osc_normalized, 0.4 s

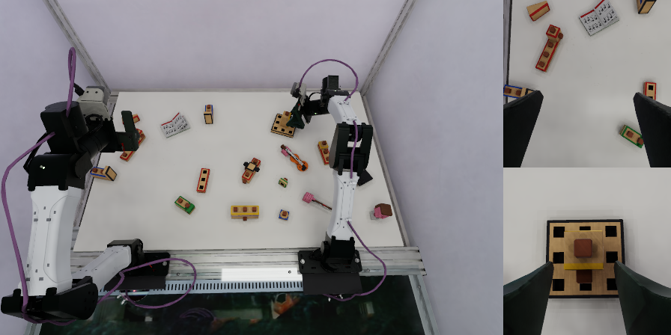R 550 -221 67, 28 82 -51, 94 -33 -1, 58. L 289 299 322, 87 -4 -50, -5 -100 0, 87. Camera -154 -36 928, 48 -3 -88, -2 -100 2

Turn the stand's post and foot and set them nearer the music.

[0.010, 0.021, -0.062, 0.000, 0.000, 0.000, -0.31, 0.000, 0.000, -0.002, 0.000, 0.000, 0.000, -0.99]
